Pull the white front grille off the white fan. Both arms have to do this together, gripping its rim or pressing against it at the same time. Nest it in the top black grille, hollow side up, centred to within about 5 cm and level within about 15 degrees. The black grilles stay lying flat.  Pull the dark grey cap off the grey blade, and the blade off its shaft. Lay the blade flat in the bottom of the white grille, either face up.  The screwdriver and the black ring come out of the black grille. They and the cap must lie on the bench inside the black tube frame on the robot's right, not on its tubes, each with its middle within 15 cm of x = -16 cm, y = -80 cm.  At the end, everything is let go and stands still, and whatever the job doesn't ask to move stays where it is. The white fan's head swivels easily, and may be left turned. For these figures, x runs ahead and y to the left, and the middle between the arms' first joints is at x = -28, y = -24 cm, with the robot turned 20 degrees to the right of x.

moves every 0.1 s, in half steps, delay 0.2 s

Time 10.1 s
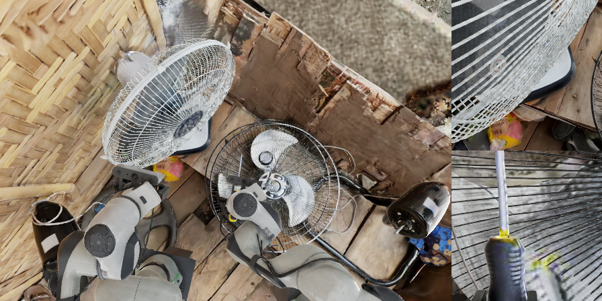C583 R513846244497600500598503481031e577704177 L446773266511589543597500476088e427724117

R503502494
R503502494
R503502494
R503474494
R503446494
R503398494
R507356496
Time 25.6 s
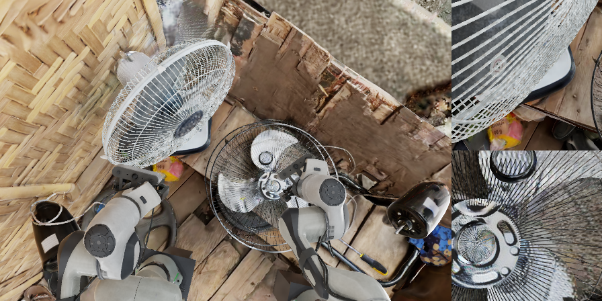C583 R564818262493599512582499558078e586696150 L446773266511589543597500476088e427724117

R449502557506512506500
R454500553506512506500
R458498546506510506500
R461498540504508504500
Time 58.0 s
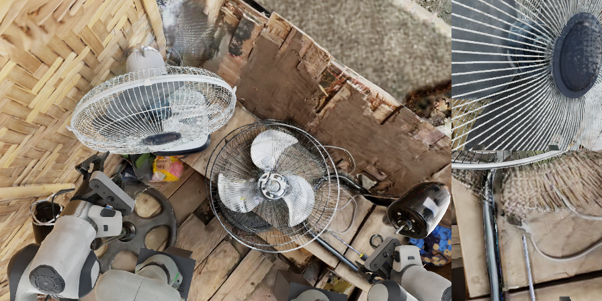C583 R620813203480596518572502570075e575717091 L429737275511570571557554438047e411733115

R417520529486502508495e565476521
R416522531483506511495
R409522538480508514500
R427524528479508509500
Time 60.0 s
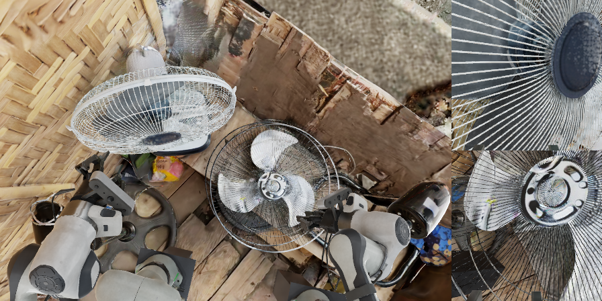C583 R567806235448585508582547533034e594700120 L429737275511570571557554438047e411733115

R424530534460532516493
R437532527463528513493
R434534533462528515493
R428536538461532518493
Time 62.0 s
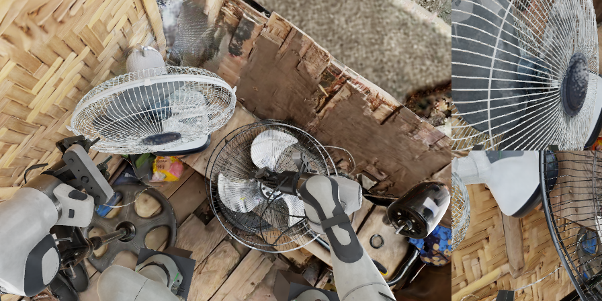C583 R523802269419555521542579455000e586697159 L431708280523581555545541421047e408714137

R445566553463526513499 L490484585482510501500
R441568560462528515499 L488492589483508502500
R447566548464524515499 L489496578486506503500
R442568553463524516499 L489498575487504504500
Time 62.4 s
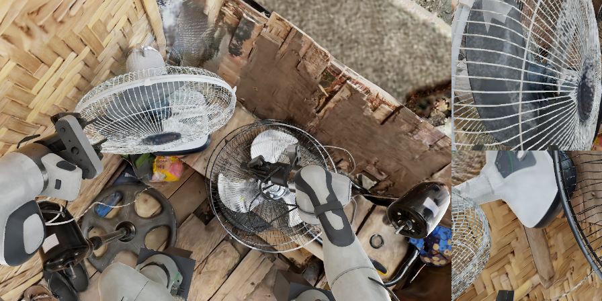C583 R517803278417549527527578443000e582699166 L429705290526584547540535416047e409706151

R441570560461528518499 L490498573489504503500
R448570550464524515499 L493496559489504503500
R444572554464526515499 L493496554491502503500
R444572554463526516499 L496496545493500504500
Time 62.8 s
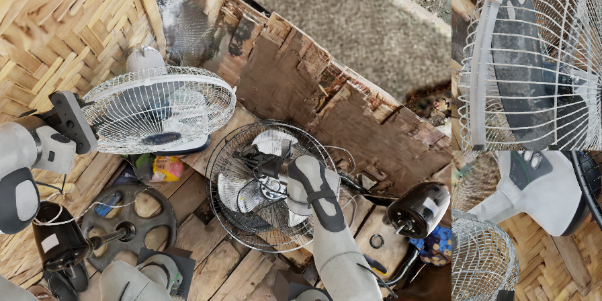C583 R510804288416543533511574433000e578702174 L427706300528586543538532413047e412702162

R445572550464524515499 L498494538494500503500
R451572544467520512499 L501494527494500503500
R458570537469518511499 L502494517
R463568530471514511499 L504496510
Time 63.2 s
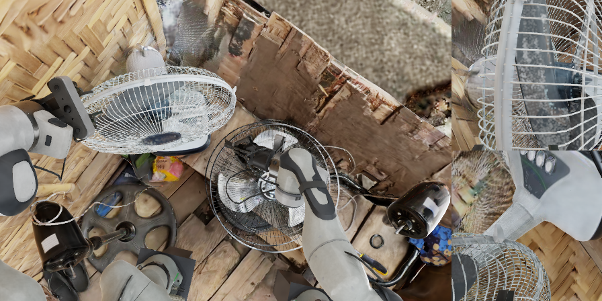C583 R503806297417539540495567426000e575706180 L426707306528586542537531412047e414700168

R467566523474512508499 L505496509
R474566514477510505499 L506496506
R476566509476508504499 L506496506
R477564505476508504499 L507498507
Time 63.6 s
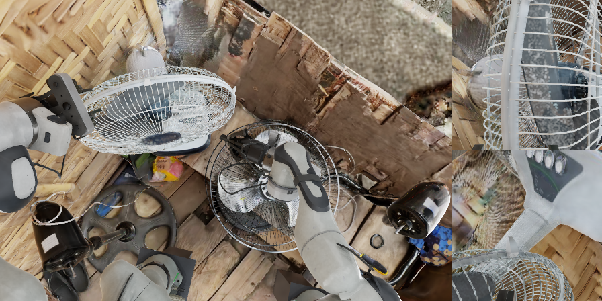C583 R500807303418536544486563423000e572709185 L426706307528586542537531412047e414700169

R477562505477508505499 L505498509
R476564507479508504499 L505498509
R476566507479506504499 L505498509
R479566501480504502499 L505498509
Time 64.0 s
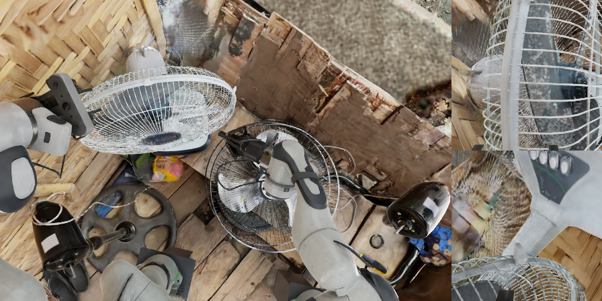C583 R498807306419535547481560422000e572710186 L425706307528586542537531412047e414700169

R482566495480502502499 L505498509
R485564493482502501499 L505498509
R485564490483500500499 L504498507
R486562488483500500499 L501498504
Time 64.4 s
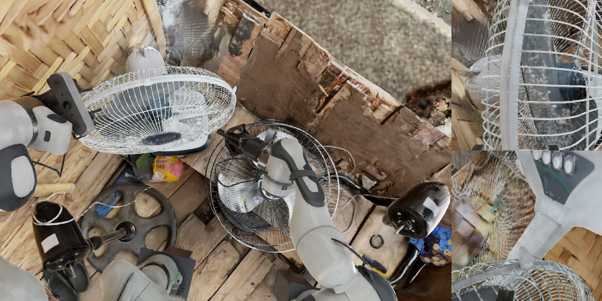C583 R497807308419535548478558422000e571711188 L426706307528587541537530412047e415700170

R485562487483500500499
R485562487483500500499 L496500498
R485562487483500500499 L496500496
R485562487483500500499 L497500497
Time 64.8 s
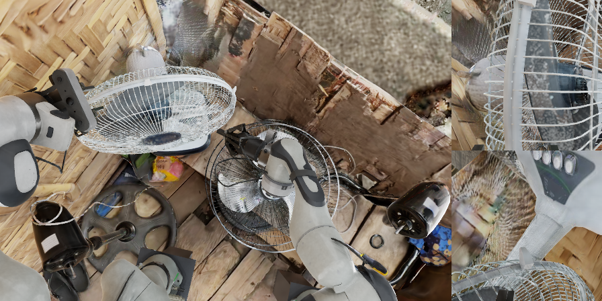C583 R497807308419534548478558422000e571711188 L427706308527587540536529412047e415700172

R485562487483500500499
R487556490484500498499
R493540496490500498499
R499520501
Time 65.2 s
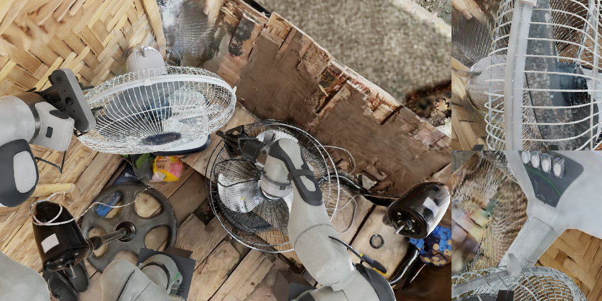C583 R496812307419536547478555419000e570712189 L426706308527587540536529412047e415700172

R503504503
R506498503
R506496500
R506498500
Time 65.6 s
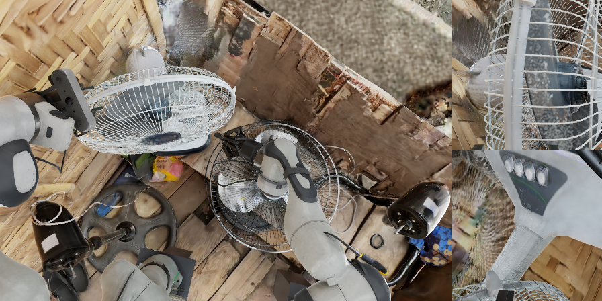C583 R495816306420538546478553418000e569714191 L426706308527587540536529412047e415700172

R506498497
R506498497
R506498497
R506498497
R506498497
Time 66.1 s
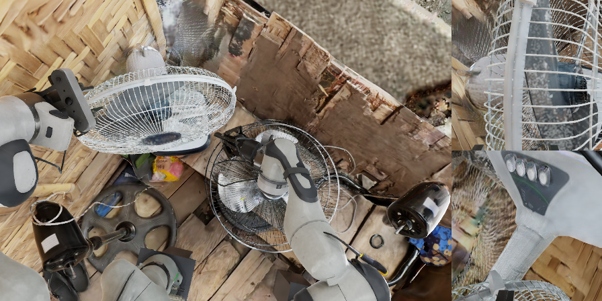C583 R495815307420538546478553418000e569714191 L426706308527587540537529412047e415700172

R503498497
R502498496
R500498494
R502498496
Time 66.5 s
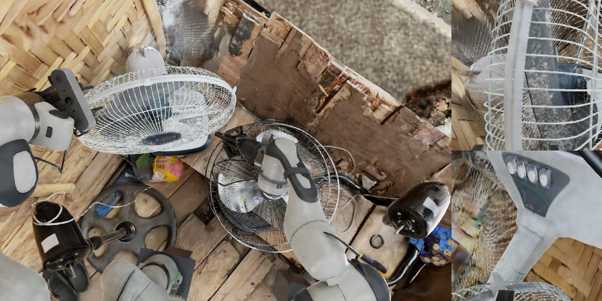C583 R496815307420538546478552418000e568714191 L426706308527587540537529412047e415700172

R502498496
R502498496
R502498496
R500498494
R497498506 L502506496501500501500
R494498517 L504510493504500502500
R488498534 L509518489506498503500
R485502548 L513526485507498502500
R480508558 L516532482510498502500
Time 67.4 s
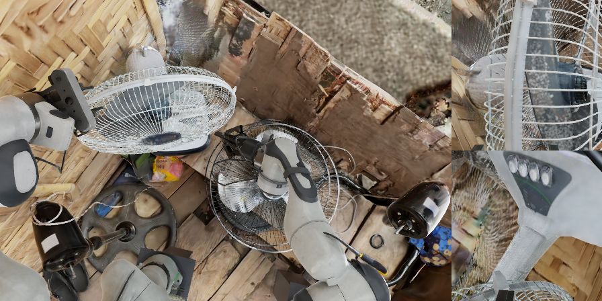C583 R495815307420538546477552418000e568714191 L426706308527588540537529412047e415700172

R480514558 L513534479510498502500
R482516548499496499499 L508530479508498500500
R481514541 L506528480508498500500
R482510534 L505526485506500500500
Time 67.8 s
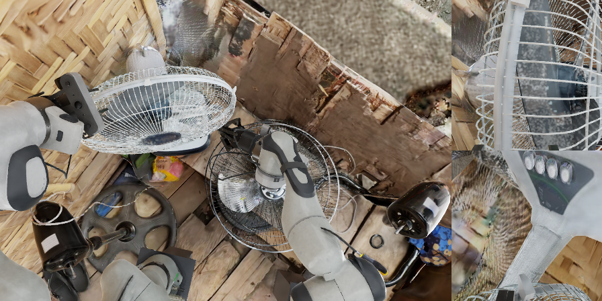C583 R493813314420537546477552418000e567716194 L429709307525587542538531413047e414700169

R484506529 L503526489
R485502520 L503526492
R484498512 L503526494506498503500
R486498508 L502524493506498503500
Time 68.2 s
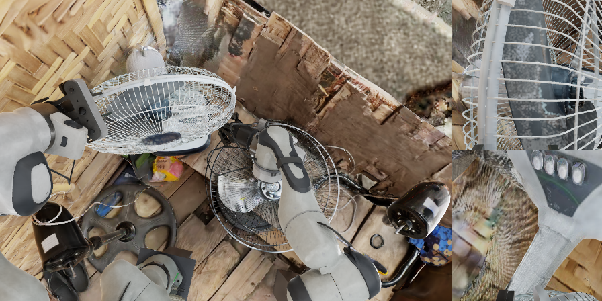C583 R491813319419537546477552417000e566719196 L430711306526586543538532413047e412701166

R483494505 L503524492506498503500
R480490505 L502526490
R479488504 L499522490
R480488502 L499518490
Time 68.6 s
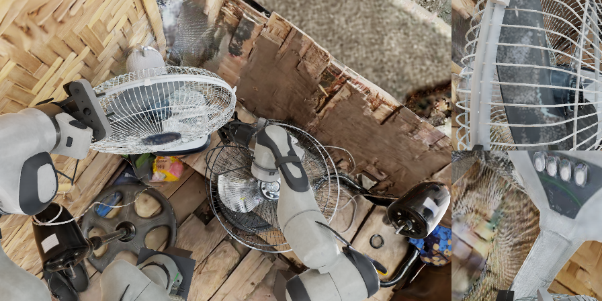C583 R491813319420538546477551417000e565720197 L431713306526587543538532413047e412702165

R480488502 L499518490
R480488502 L499518490
R480488502 L499518490
R480488502 L499518490
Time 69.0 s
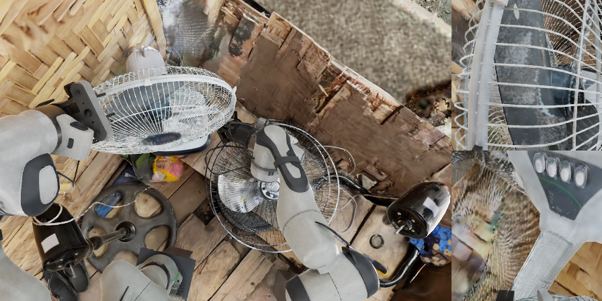C583 R491813319420539546477551417000e565720197 L431713306526586544538533413047e412702164

R480488502 L499518490
R483488502 L500516492
R483488502 L499516493
R484486501 L500514494
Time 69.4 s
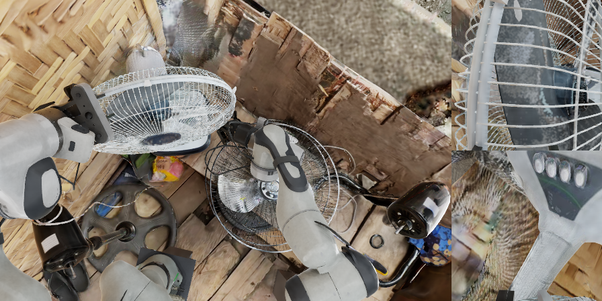C583 R490814320420539546478552417000e565720197 L431714306525585546538535415047e412702162

R486486500 L502512496
R486486500 L501508499
R486486500 L500506500
R486486500 L500506500
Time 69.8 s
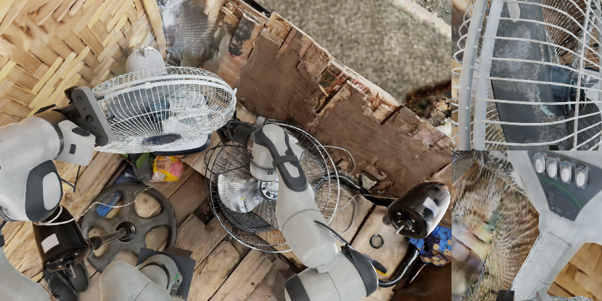C583 R490814320420539545478552417000e565720197 L431715305525585546538535415047e411703161

R486486500 L500506500
R486486500 L500506500
R486486500 L500506500
R486486500 L500506500
R486486500 L500506500
R487486498 L504510499
R487488498 L506516497
R487488498 L509520495
R489488500 L509522495
R489488500 L510522493
R487488498 L510522493
R487488498 L510522490
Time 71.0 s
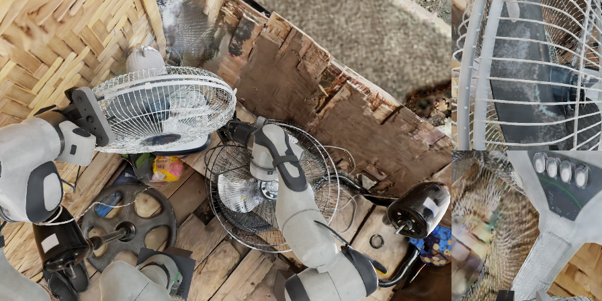C583 R490814320420539545478552417000e565720197 L431715305524585546538535415047e411703160

R489488500 L510522490
R489488500 L511522492
R489488500 L511522495
R489488500 L510522496
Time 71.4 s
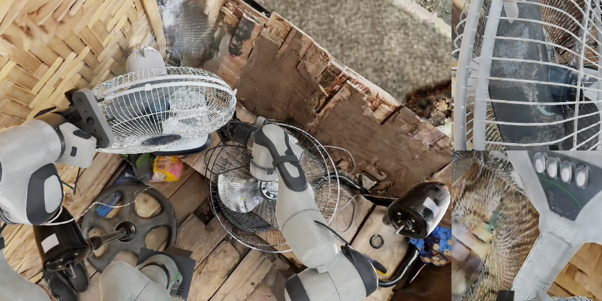C583 R490814320420539545478552417000e565720197 L431715304524585547539536415047e411703160

R489488500 L510522496
R489488500 L510522499
R490488498 L510522499
R490488498 L510522499
R490488498 L510522499
R490488498 L510522499
R490488498 L510522499
R489488497 L511518500493504498500
R489486497504496504499 L513514502489506497500
R489486497504496504499 L516516502482508495500
R487486495504496504499 L517518503473512492500
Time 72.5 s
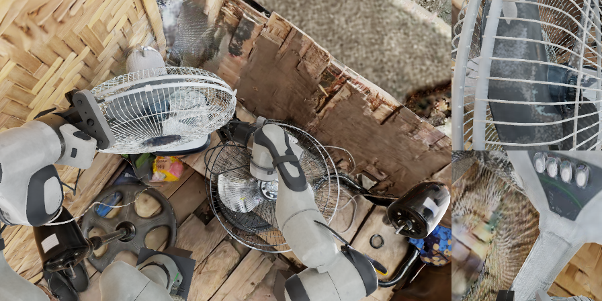C583 R490814320420539545478552417000e565720197 L431715303524585547539536415047e411703159

R487486495 L518518513468516489500
R487484495 L518514524466518491500
R485484495 L523504539469518491500
R485482495 L527498546470518492500
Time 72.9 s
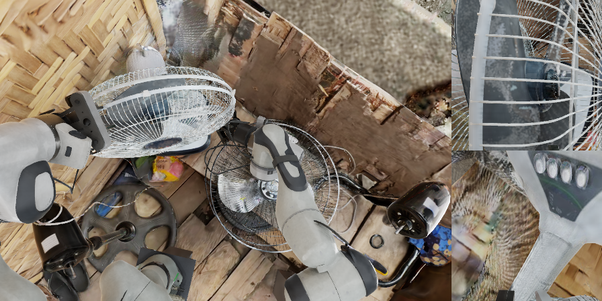C583 R490814320420539545478552417000e565720197 L430718299529589536537524410047e411703163

R485482495 L526496547473516495500
R485482495503496503499 L526496547477514497500
R485482495 L525496546483512500500
R485482495 L525496546486512500500
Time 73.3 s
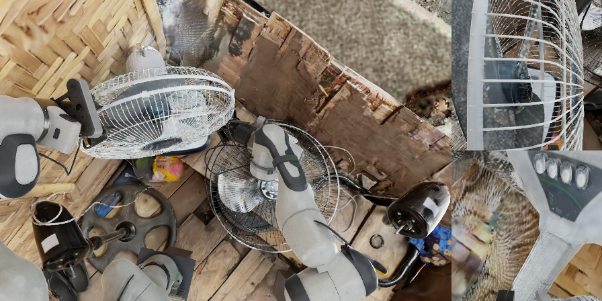C583 R490814320420539545478552417000e565720197 L431719299536591520532509406047e414700173

R485482495 L523496541493508501500
R485480495 L522496540497506503500
R485480495 L522496540501506504500
R485480495 L520496536503506503500
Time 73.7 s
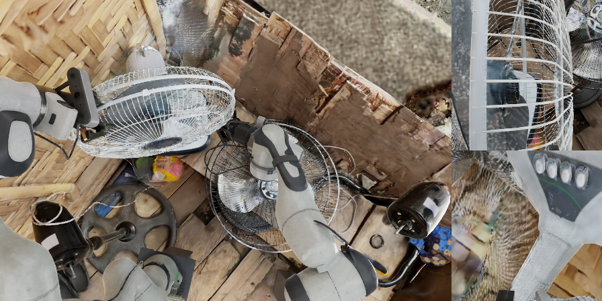C583 R490814320420540545479552417000e565720197 L431719300539591509528498404047e420698183

R485480495 L520496536503506503500
R485480495 L520498536504506502500
R485480495 L520496536506504503500
R485480495 L520496536506504503500
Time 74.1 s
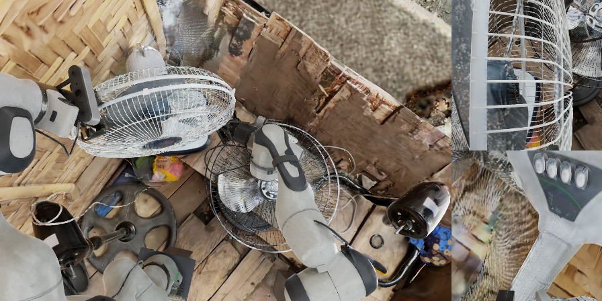C583 R490814320420540545479552417000e565720197 L431719300539592508528497404047e421698185

R485480495 L520496536506504503500
R485480495 L520496536506504503500
R485480495 L520498536503506503460
R485480495 L522498534503506503460
R485480495 L520498536503506503460
R485480495 L520500544504504504460
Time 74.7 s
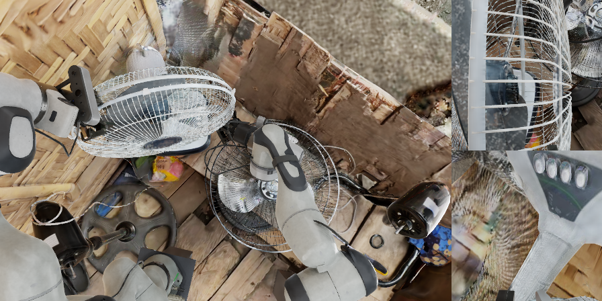C583 R490814320420540545479552417000e565720197 L432719300539592507527496404043e422698185

R485480495 L520498544506504503461
R485480495 L522498543507504504461
R485480495 L523498544507504504490
R485480495 L522498543507504504490
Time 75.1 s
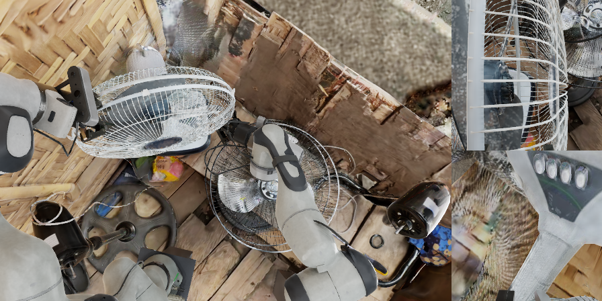C583 R490814320420540545479552417000e565720197 L431719299540592506527495404040e422698185

R485480495 L522498543507504504490
R485480495 L522498543507504504490
R485480495 L523498539504504504490
R483480494504498504499 L523498536504504504490
R483480491504498504499 L526500527503506503490
R483480491504496504499 L529500519500508503490
R483478486506496506499 L534500506497510503490
R482478481507496504499 L538502494496510501490
R484478471508496506499 L543500484494510500463
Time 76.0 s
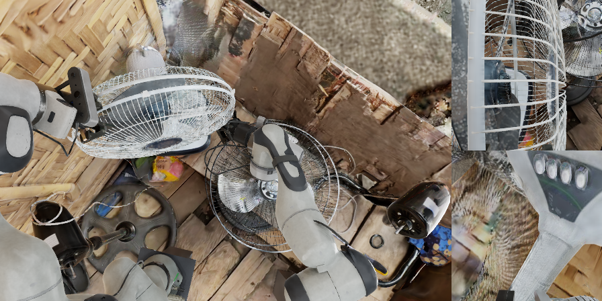C583 R490814320420540545479552417000e565720197 L431719298540592505526494404038e422698185

R485476464510496507499 L547500474493512498464
R487476454511494506499 L552500459492512497466
R490474446513494507499 L553500449492512497468
R493470440513494507499 L552500444490510496471
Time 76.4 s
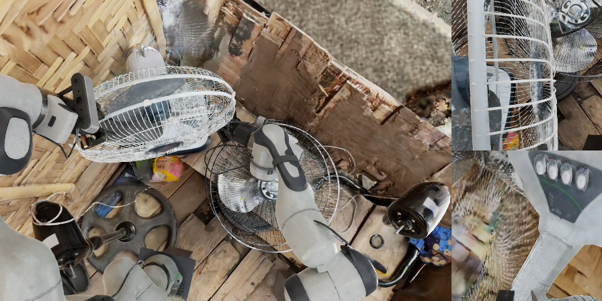C583 R490814320420540545479553418000e565720197 L433720291540592497522488403031e421698185

R494470433513494507499 L551500440487510493473
R497466431511494509499 L547498439485512493476
R500460431513496510499 L539494440485512493479
R503454434514496509499 L537486440486510491481
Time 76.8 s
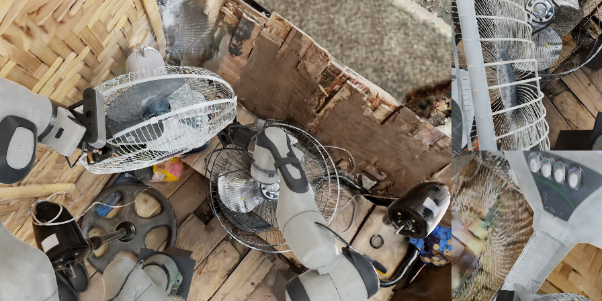C583 R490815317420538545480554419000e565719196 L437720281541591488516480404022e419698182

R510452438514498509499 L537478440486508491484
R518458444513500507499 L535470433487508490487
R517460448513500507499 L533464430488508487489
R516464459511500506499 L525464448493504487490
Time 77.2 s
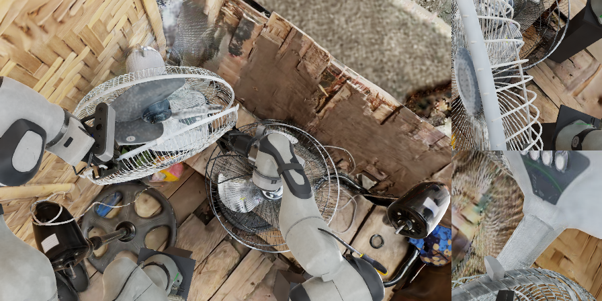C583 R489813311418536544481556419000e566716193 L441722269539588473509467406012e418699180

R518464464511502506499 L522462451493502487492
R518464469511502506499 L519462454495502489493
R518466472513502507499 L519462454495502489494
R519466476511504506499 L518462464497502489495
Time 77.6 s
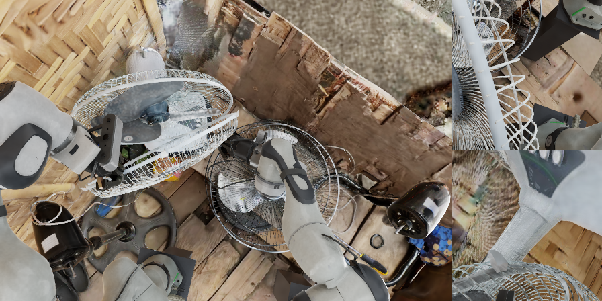C583 R490811305417534543482558420000e568713190 L444721259539584463504458409006e417699178

R520468481511504506499 L518462469499500487495
R520468483511504506499 L516464473500500489496
R519470485511504506499 L515464475500500489497
R519470485510504507499 L515464475500500489497
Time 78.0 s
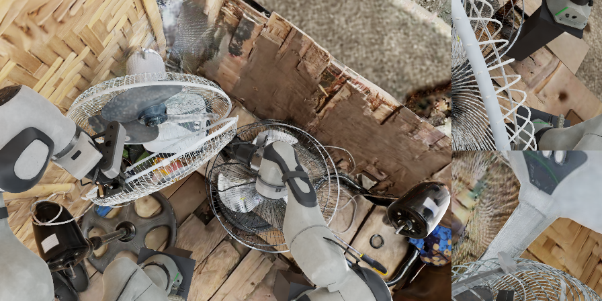C583 R490810303416534543483559421000e569712188 L445721254539582458502454411004e416699177

R520470486510504507500 L515464475500500489497
R520470486510506507499 L516464473500502489497
R521470488511506506500 L518466469497502489497
R520470489510506504499 L518466472499502487497
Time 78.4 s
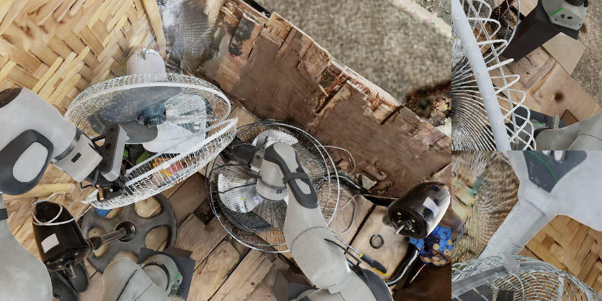C583 R490810301416533543483559421000e569711187 L445720252539581457502453412003e415700176

R523480486508504503499 L519470482502502487497
R523488486506504503500 L520472492503502489497
R523492486506504503499 L520474495503502489497
R523494486506504503499 L521476496503502489497
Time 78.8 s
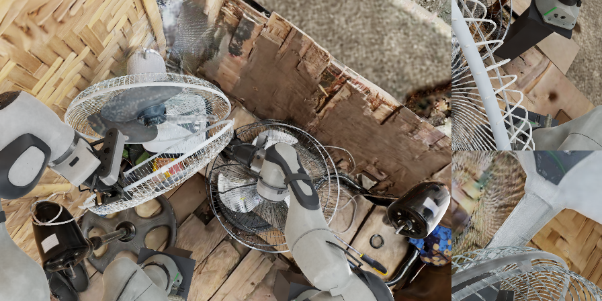C583 R490807302416531544482560422000e569710186 L445719249539580455501451413003e414700175

R523494486506504503499 L521476496503502489497
R524494488506504503499 L521476496503502489497
R524494488506504503499 L521476496503502489497
R524494488506504503499 L521476496503502489497
R524494488507506502499 L517478498503500492497
R524496488507506502499 L510482499503500494497
